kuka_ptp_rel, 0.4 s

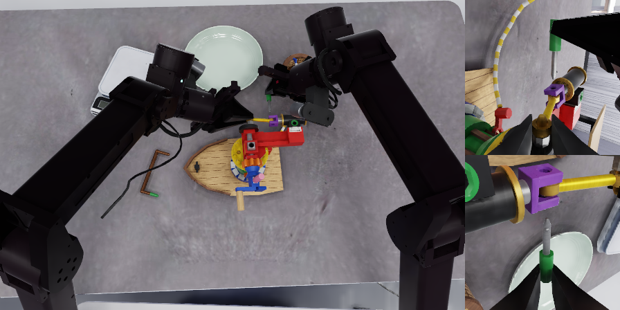R joints 18 134 128 -61 -26 -155, 495 -68 133, 18 54 -82, -3 84 54, 9. L joints -23 123 101 -32 49 -43, 428 -15 146, 4 -85 -52, 5 -52 85, 15. Camera 148 13 748, 32 0 -95, 0 -100 0

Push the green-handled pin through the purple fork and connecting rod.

R: PTP_REL {A1 0.02, A2 -0.48, A3 -0.79, A4 0.22, A5 0.05, A6 -0.14}
R: GRIP(0.0)
L: PTP_REL {A1 0.12, A2 0.13, A3 0.06, A4 0.11, A5 0.24, A6 0.04}
L: GRIP(0.0)
